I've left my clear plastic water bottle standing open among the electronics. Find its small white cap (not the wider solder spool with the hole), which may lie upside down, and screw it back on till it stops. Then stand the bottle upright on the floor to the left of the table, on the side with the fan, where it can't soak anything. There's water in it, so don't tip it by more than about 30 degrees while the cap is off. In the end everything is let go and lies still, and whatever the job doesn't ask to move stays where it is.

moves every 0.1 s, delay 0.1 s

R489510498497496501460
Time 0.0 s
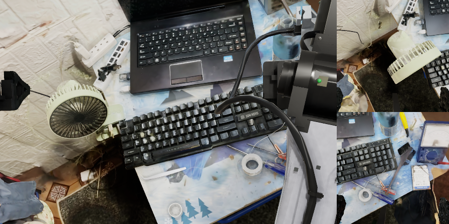C563 R528637320507587548599498489094 L391636335506588548599500489094

R477520497493493501460
R468528495490490502475
R475518495493492501495
R478518493494494500500
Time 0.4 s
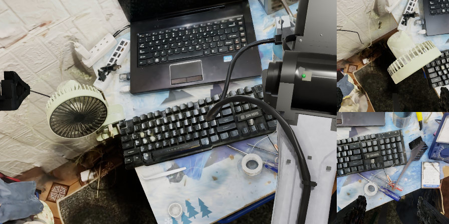C563 R521643320501591541600500498052 L391636335506588548599500489094

R476520491493493500500
R469527488491490500500
R479516490494494499500
R480515490495494499500
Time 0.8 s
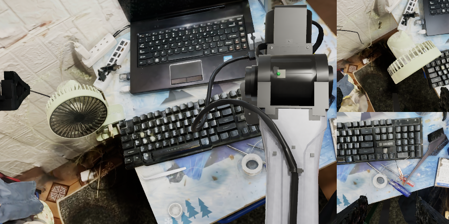C563 R512652318496595532600501509051 L391636335506588548599500489094

R478516489495493498500
R471524485492490498500
R469525483492489498500
R471525484492490497500
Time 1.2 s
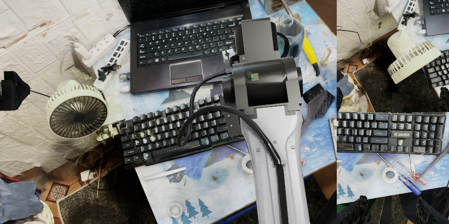C563 R503659316493597524598502521051 L391636335506588548599500489094

R472525484492490497500
R473525483493489497500
R473527483493489496500
R473528482492489496500
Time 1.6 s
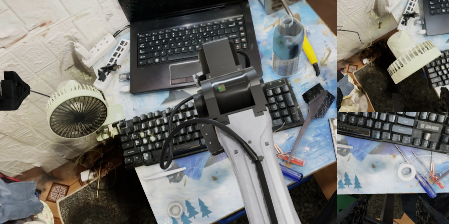C563 R493667311491599515594503535051 L391636335506588548599500489094

R473528482493489495500
R474530482493488495500
R474530481493488495500
R474530480494488495500
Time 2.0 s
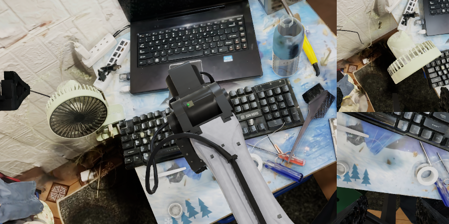C563 R482676305492599507587503549050 L391636335506588548599500489094

R474529480495488495500
R475529479496487495500
R485520486497492495500
R485521485498492495500
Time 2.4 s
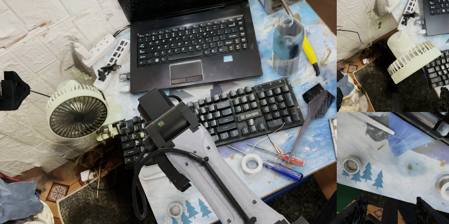C563 R472685299494600502578504563050 L391636335506588548599500489094

R483522482499491495500
R480526477498488495500
R486521482498492495500
R490518486499494496500
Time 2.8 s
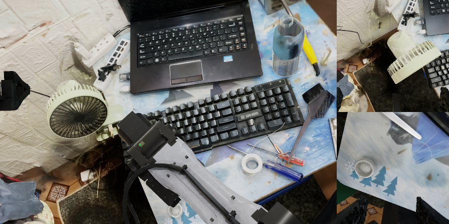C563 R465692294496600500569503573050 L391636335506588548599500489094

R492515487500495497500
R493515485500494496500
R495513487499495496500
R497512489499497496500
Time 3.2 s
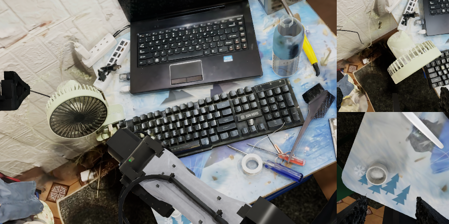C563 R461696290496600500563502578050 L391636335506588548599500489094

R500510491499498496500
R501509491499498496500
R501509491499498495500
R501509490499498495500
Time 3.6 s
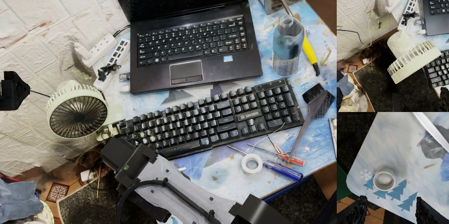C563 R458698289495600501559502581050 L391636335506588548599500489094

R502509490499498495500
R504507492499499495500
R506506495499500495500
R507505496499500495500
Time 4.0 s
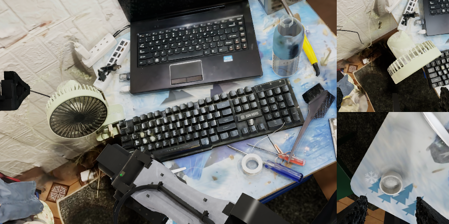C563 R456699287495600501557502582050 L391636335506588548599500489094

R508504496499500495500
R509504495499500495500
R509504495498500495500
R508504495498501495500
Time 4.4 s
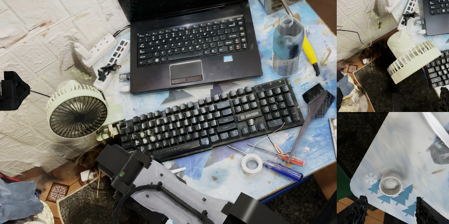C563 R456700287496600501557501582050 L391636335506588548599500489094

R507502496498501496500
R506501496499500497500
R505499497
R504499497
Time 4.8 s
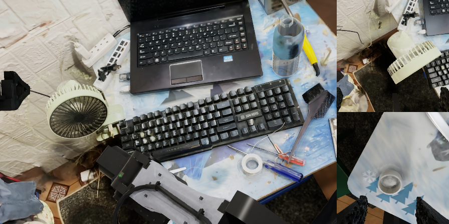C563 R457701287499600500557501582050 L391636335506588548599500489094

R502499498
hold
hold
hold
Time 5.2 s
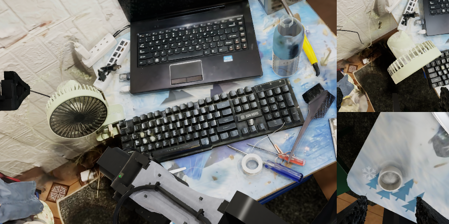C563 R458701286500600500557500582050 L391636335506588548599500489094

hold
R497507500
R495514499501500502500
R494514500
R492515503502501503500
R490514506502501504500
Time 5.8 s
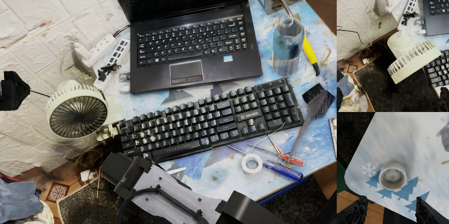C563 R459704284501600499557500582050 L391636335506588548599500489094

R490512506502501503500
R491512506502500503500
R490511506502500503500
R492510505502500503500
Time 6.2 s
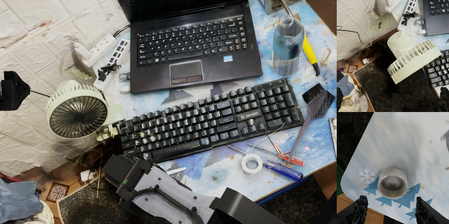C563 R459707284501600499557500582050 L391636335506588548599500489094

R492510505501500503500
R492510505502500503500
R492509505501500503500
R493509504
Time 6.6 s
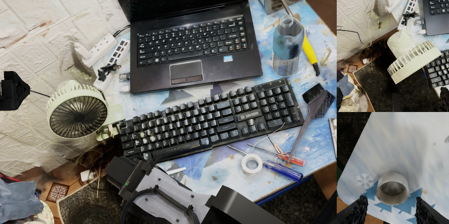C563 R459709284501600499557500582050 L391636335506588548599500489094

R494509504501500502500
R494508504
R494506504
R493504504
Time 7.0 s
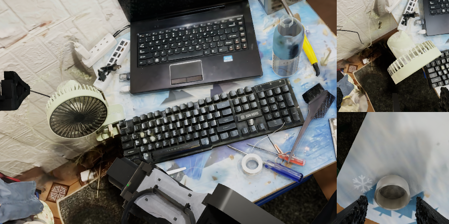C563 R460711284502600499557500582050 L391636335506588548599500489094

R493503504
R493503504
R493503504
R494503504
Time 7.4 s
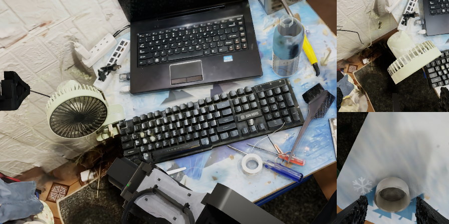C563 R459711284501600499557500582050 L391636335506588548599500489094

R496502503
R497500501
hold
hold
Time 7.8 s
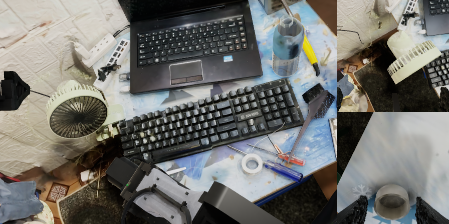C563 R458712285500600500557500582050 L391636335506588548599500489094

hold
R500500500499500500466
R500500500499500500466
R500500500499500500482
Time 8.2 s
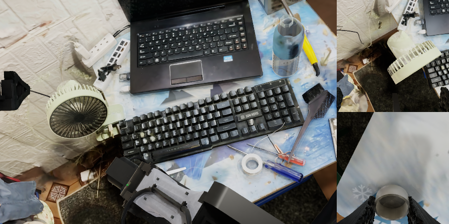C563 R458712285500600500557500582033 L391636335506588548599500489094

R500499500500500500486
R500499500500500500486
R500499500500500500486
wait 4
R500492500 L500500500500500500478
R500484500 L500500500500500500478
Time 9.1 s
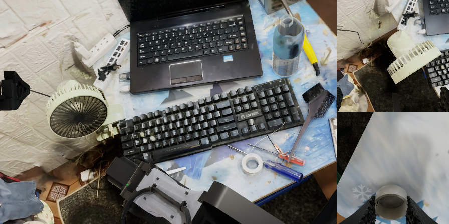C563 R458712285500600500557500582031 L391636335506588548599500489089

R500474500 L500500500500500500488
R499465501
R496466504500506506490 L507500502502502497500
R495472506499513511490 L514501504505504494500
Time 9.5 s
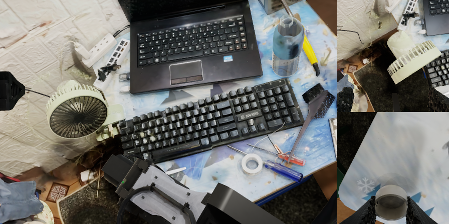C563 R457706286500600500558500582031 L391636335506588548599500489073

R495479506497518514490 L521501506507506491500
R493482508496521517490 L526498506510508490500
R490482508496522519490 L529493507512509489500
R488483509496522521490 L530491507513509488500
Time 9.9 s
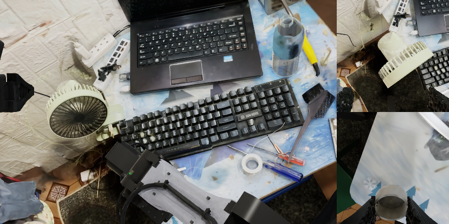C563 R457702288490599499569508572031 L395639335513586549598494484073

R488483509496522522490 L530491508513509487500
R487483511496521523490 L531491508513510487500
R485481512496521524490 L532490507513510487500
R484479513496520524490 L532489507513511486500
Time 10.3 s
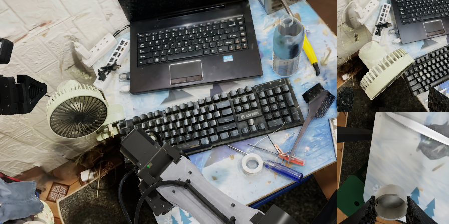C563 R456698290474596499581523554031 L402640336526580554596486475073

R484477514496519525490 L533488506513512486500
R485475514496519526490 L533488506513512486500
R486474515496518526490 L535488504514513486500
R486472515496518527490 L535488503514514485500
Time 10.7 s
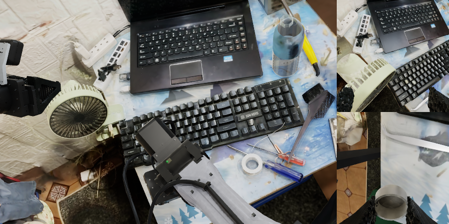C563 R454694294456590502585540535031 L411640337540572557591477464073

R486470516497517527490 L535486502514515485500
R486468516497516528490 L536485502514515485500
R487465516497515529490 L537485500515517485500
R488463517497514530490 L538485498515517485500
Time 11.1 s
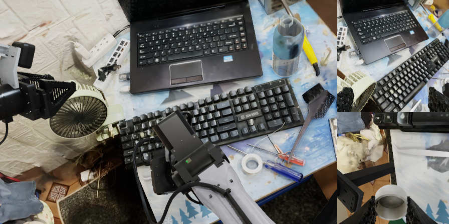C563 R453689298440580507580558516031 L419641338556561556582470451073

R490460517498513530490 L538483496516519484500
R491457517498512531490 L539482494516520484500
R493453517499510532490 L538482491517521484500
R496451516500508532490 L539482489517523484500
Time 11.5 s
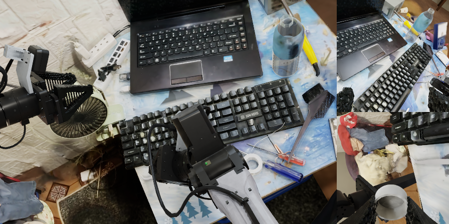C563 R453682303425565515565576498031 L429642336571548551569465436073

R498449514501506532490 L538481486518524484500
R499448512502504531490 L537480483518525484500
R502446509503502530490 L535482480518525485500
R504445507505500528490 L534483477518526485500
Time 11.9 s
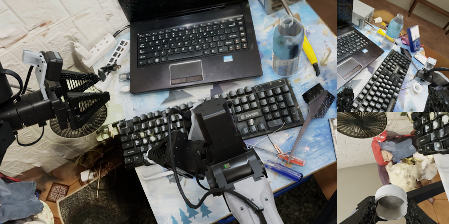C563 R454671308412543523540590486031 L440642332588530537546466418073

R507445505506498526490 L531484475518526486500
R509446502507497525490 L529486473518526487500
R511447499509495522490 L526488472518526488500
R513449495510494520490 L524492471517526489500
